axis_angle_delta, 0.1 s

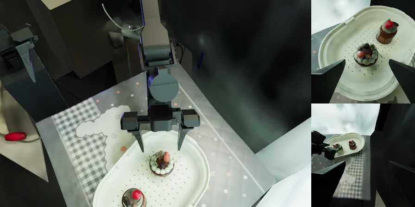R 353 -249 288, 76 1 -65, 0 -100 -1, 86. L 551 -30 84, 59 -36 -72, -52 -85 0, 86. Camera 732 -168 686, -42 28 -86, 56 83 0

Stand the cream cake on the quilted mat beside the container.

left position: 2.0 -1.1 -2.2; rotation: 0.21 0.96 0.16 0.6
